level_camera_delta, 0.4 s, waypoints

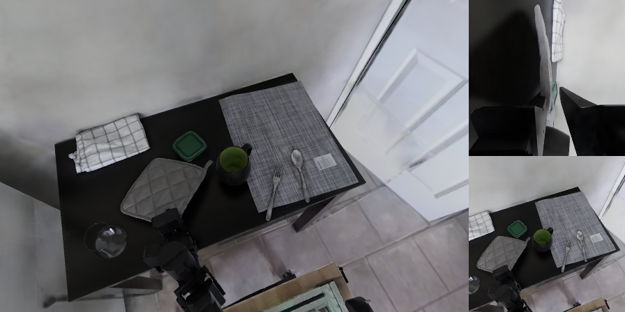R -169 687 184, -42 33 85, -15 -94 30, 15. Camera 768, 0 89 46, 100 0 0

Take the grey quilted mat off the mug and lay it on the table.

R500515500481500490544
